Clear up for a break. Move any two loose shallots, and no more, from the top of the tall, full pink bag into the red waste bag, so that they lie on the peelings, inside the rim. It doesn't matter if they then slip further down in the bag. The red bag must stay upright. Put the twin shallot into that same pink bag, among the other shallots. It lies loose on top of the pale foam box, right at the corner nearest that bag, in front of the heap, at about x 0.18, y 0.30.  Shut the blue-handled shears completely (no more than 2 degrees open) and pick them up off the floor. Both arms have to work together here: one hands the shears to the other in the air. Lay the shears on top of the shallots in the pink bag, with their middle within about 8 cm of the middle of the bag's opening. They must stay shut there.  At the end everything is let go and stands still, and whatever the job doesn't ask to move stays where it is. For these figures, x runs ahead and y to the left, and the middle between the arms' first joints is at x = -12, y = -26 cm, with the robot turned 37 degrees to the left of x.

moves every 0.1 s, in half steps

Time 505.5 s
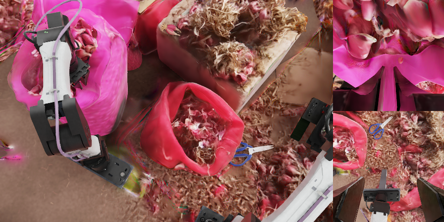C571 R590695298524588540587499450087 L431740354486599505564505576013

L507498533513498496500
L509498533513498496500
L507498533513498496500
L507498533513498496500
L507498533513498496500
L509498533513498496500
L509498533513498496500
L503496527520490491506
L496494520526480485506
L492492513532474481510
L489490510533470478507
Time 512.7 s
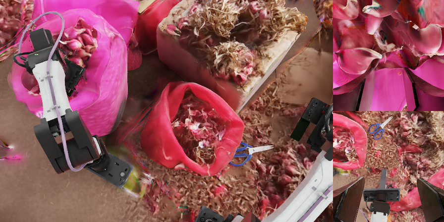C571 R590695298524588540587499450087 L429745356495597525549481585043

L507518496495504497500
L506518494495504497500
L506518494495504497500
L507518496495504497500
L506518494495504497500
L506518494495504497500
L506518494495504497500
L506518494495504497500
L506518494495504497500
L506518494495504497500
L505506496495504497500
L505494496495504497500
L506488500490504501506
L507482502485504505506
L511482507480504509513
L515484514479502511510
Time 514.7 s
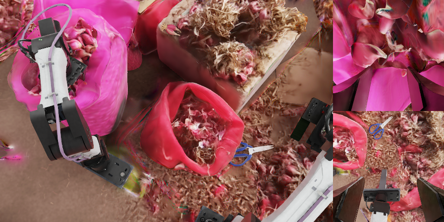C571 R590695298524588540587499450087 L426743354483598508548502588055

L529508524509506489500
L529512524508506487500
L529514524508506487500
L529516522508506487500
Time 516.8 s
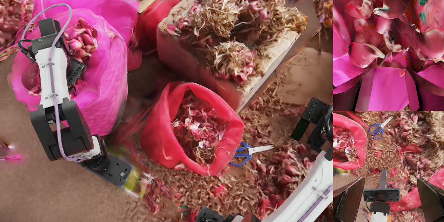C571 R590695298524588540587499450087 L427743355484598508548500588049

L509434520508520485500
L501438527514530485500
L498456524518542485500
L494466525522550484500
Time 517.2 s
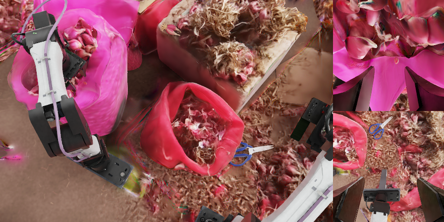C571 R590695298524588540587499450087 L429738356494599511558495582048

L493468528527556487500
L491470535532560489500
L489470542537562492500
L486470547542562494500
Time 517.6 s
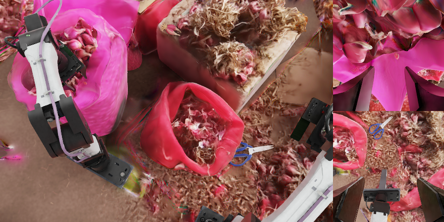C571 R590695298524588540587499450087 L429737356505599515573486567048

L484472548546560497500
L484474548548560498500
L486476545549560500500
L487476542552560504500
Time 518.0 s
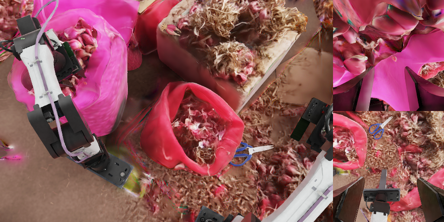C571 R590695298524588540587499450087 L429738358516595526587474542048

L488482544550552504500
L486488545549544507500
L487492542542530507500
L486492539537520509500
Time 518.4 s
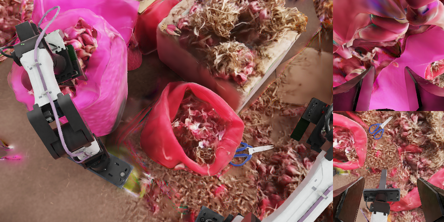C571 R590695298524588540587499450087 L429741359523592531592469523048

L486492539532512508500
L484498539528510507500
L484504539525508506500
L486508539523508507500
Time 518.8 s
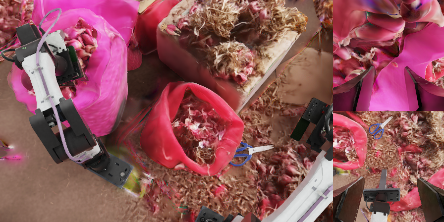C571 R590695298524588540587499450087 L430741359523591534593469521048

L486510539522508507500
L486514539521508506500
L486518539518506504500
L488520538518506504500
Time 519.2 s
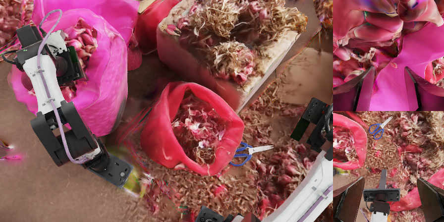C571 R590695298524588540587499450087 L430741359523590537593468520047

L486522539516506505500
L484522535515506506500
L482520536513506506500
L484518533513506506500
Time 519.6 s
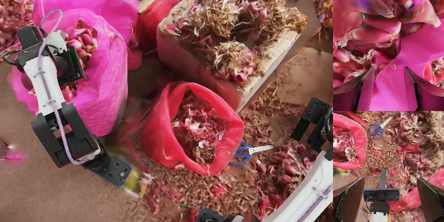C571 R590695298524588540587499450087 L430741360523589539593468519046

L484518533513506506500
L484518533513506506500
L484518533513506506500
L484518533513506506500
L484518533513506506500
L484518533513506506500
L484518533513506506500
L484518533513506506500
L484518533513506506500
L484518533513506506500
L486506526513506506500
L489494518513506506500
L489484517508500504496
L489476512503494501500
L487468513495482497500
L484458516490470495500
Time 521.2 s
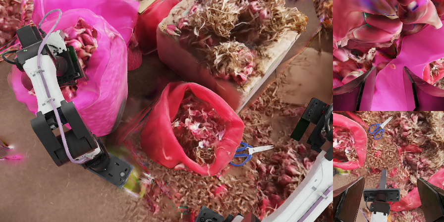C571 R590695298524588540587499450087 L430741359523590536591467524043

L479454518487462494500
L475450519490458495500
L469456515490456495494
L466464512490454495494
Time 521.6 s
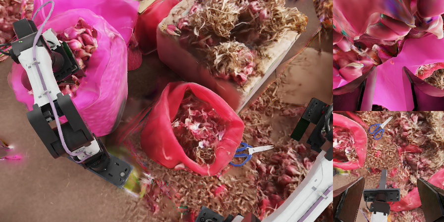C571 R590695298524588540587499450087 L429738360521593530583467544039

L470470510495464497495
L475472513503476501500
L480482515508488504500
L481494519510494505500
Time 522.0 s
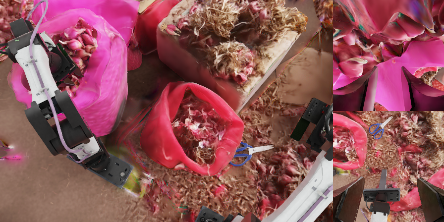C571 R590695298524588540587499450087 L428738359521594527577467555036

L481494519511496507500
L481504519511496507500
L480506522513498508500
L479506526515498508500
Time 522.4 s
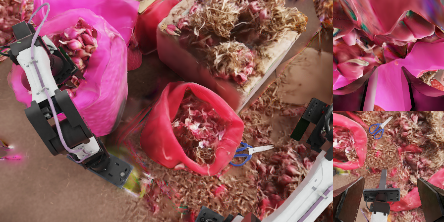C571 R590695298524588540587499450087 L429741358521594525576468557036

L478500529515498508500
L479496530516498509500
L481498532515498508500
L482498529515498508500
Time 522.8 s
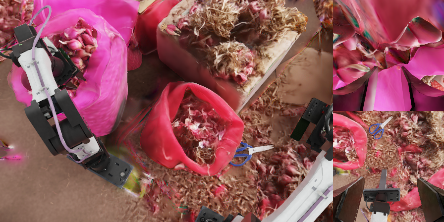C571 R590695298524588540587499450087 L429744358521594526575468557036

L482498529515500508500
L482494529515500508500
L482492529515500508500
L482488529515500508500
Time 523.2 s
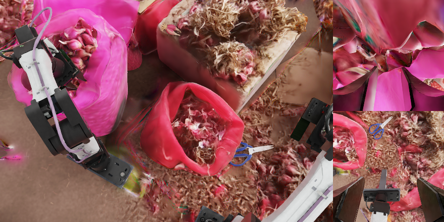C571 R590695298524588540587499450087 L429745358520594526575468558036

L482488529515500508500
L482488529515502508500
L482488529515502508500
L482488529513502508500
L484490527513500508500
L483490525513500506500
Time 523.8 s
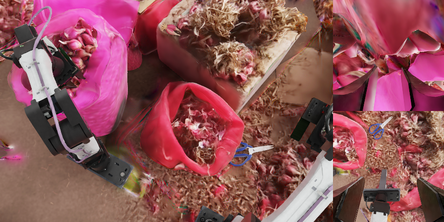C571 R590695298524588540587499450087 L428745360519594529575467557036

L491490516508500504500
L497490505
L497492503
L498492501
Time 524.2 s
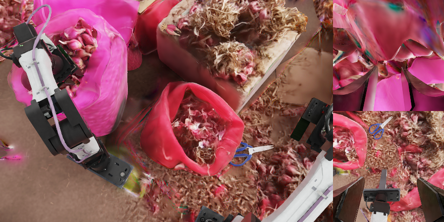C571 R590695298524588540587499450087 L426744363517593533576467556036

L503496495
L504496492
L504498492
L504498492
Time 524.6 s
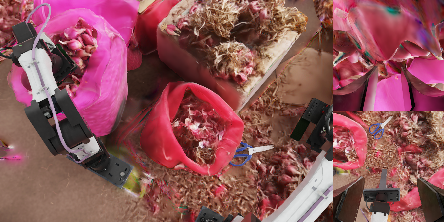C571 R590695298524588540587499450087 L426744363517593533576467555036

L506500492
L506500492
L504500492
L504500494
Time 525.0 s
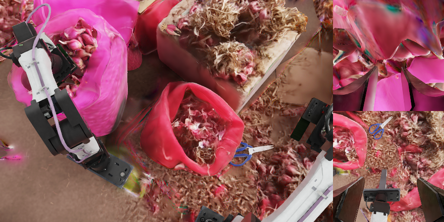C571 R590695298524588540587499450087 L426744363517593533576467555036

L503500497
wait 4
L500504500
L500510500
L502514499
L503516501
L502520499
L502522499
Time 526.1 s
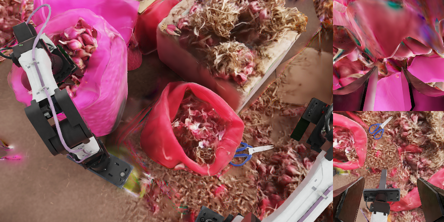C571 R590695298524588540587499450087 L427744362517593532576467556036

L502520499
L501518502
L501516502
L500516500
L500516500
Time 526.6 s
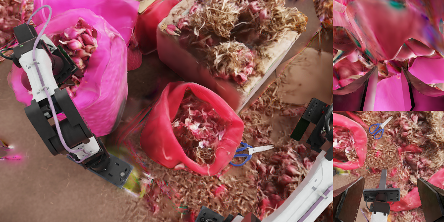C571 R590695298524588540587499450087 L427744362517593532576467556036

L500514500
L500514500
L500512500
L500512500
L500514500
L500512500
L500512500
L500512500
L500512500
L500512500
L500492500
L500472500
L502454499500500500495
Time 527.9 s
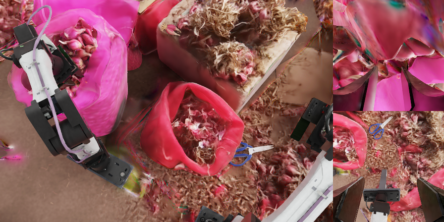C571 R590695298524588540587499450087 L427744362517593532576467555035

L500434500500500500495
L507432496497498505491
L514438487492494509493
L518458479486488522495
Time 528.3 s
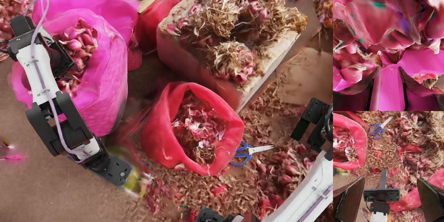C571 R590695298524588540587499450087 L427737363515593532577469555026

L518468477484482533500
L511474477489476542500
L504478480493470549500
L497482478500466551500
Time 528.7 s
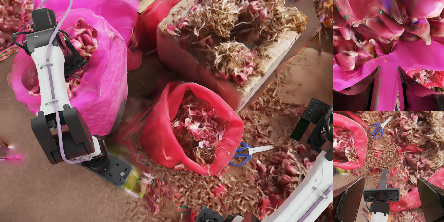C571 R590695298524588540587499450087 L432734362497596529579485559025

L494492477505464551500
L490494478513464551495
L490494482519466549495
L490494482524466545500
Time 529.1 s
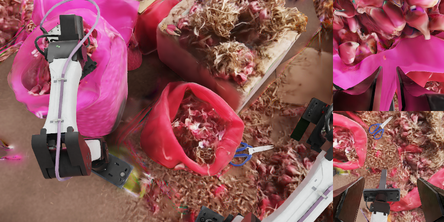C571 R590695298524588540587499450087 L435732360472589536575497566021

L490496482527468543500
L486498484519474532500
L482500485509478520500
L479510488501482510500
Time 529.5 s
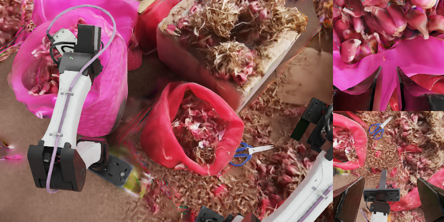C571 R590695298524588540587499450087 L436732360459581543570498572021

L478520486497488510500
L480520486495490510500
L480524484494492508500
L481526481492494509500
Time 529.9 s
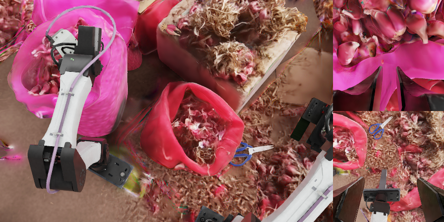C571 R590695298524588540587499450087 L435733361458579545568495573021

L481530481491494510500
L482532479488494508500
L482534477486494509500
L482534472484494510500
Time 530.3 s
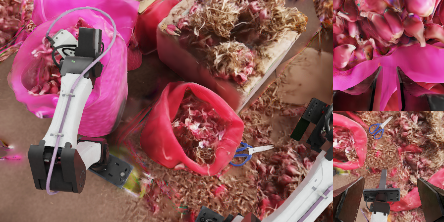C571 R590695298524588540587499450087 L435734363458578547568493573021

L482536470484496510500
L481534468482496508500
L481534468482496508500
L483534468480496509500
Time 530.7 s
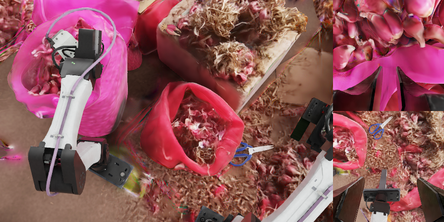C571 R590695298524588540587499450087 L435734363458577548568492573021

L483534468480496509500
L483534468480496509500
L483534468480496509500
L483534468480496509500
L483534468480496509500
L483534468480496509500
L483534468480496509500
L483534468480496509500
L483534468480496509500
L483534468480496509500
L500500500500500500500
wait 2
L499502496
L492492494491502499500
L483480493486502496500
L473484490473506490505
L465488489461508486505
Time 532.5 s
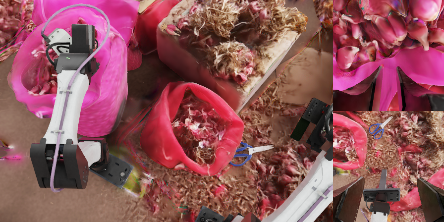C571 R590695298524588540587499450087 L432734362461582542567494574023

L468494488461510479506
L477496489465512478500
L487496486471514478500
L496492489480512486500
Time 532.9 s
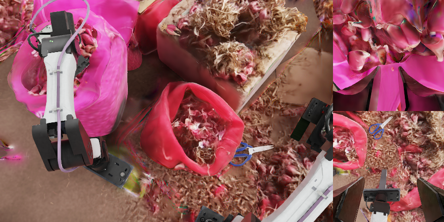C571 R590695298524588540587499450087 L427735362471592528569499573027

L495492491485510486500
L493490492487508486500
L485490494486506484500
L484492495485506482500
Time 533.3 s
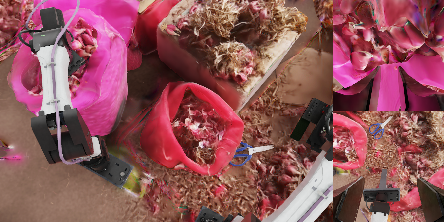C571 R590695298524588540587499450087 L426735361479595523570499571027

L490492495489506485500
L496490495492506490500
L501488496496506495500
L501486497
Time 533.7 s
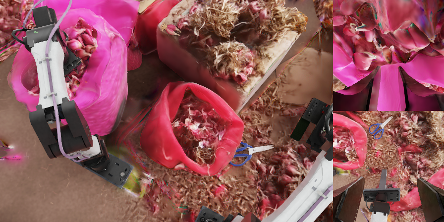C571 R590695298524588540587499450087 L425735361484597519572498570027

L497486499
L498486501
L498490501
L497496499
